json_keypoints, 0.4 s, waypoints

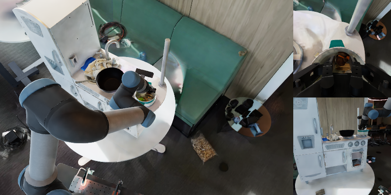R 685 -98 524, 45 -14 -88, -6 -99 12, 35. Camera 52 -321 1535, 49 18 -85, 35 -94 0
{"arm": {"points": [630.7, -81.8, 629.8, 686.4, -71.2, 520.5, 683.1, -125.6, 527.4]}}

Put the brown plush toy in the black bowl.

{"arm": {"points": [629.7, -80.6, 610.9, 685.4, -70.7, 501.6, 681.5, -124.7, 508.4]}}
